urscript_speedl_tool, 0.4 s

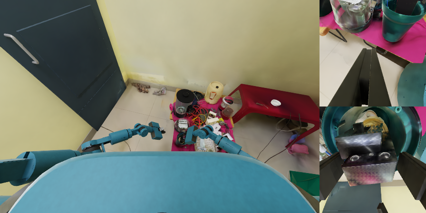R 215 946 356, -39 91 14, -35 0 -94, 64. L 34 918 394, 64 74 19, 27 1 -96, 0. Base. Camera 1095, 0 80 60, 100 0 0

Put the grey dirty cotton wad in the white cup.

speedl(in_tool([-0.016, 0.004, -0.009, -0.01, -0.02, -0.01]), a=5) # right
rq_move(27) # right
speedl(in_tool([0.000, 0.000, 0.000, 0.00, 0.00, 0.00]), a=5) # left
rq_move(255) # left
set_base([0.000, 0.000, 0.000])
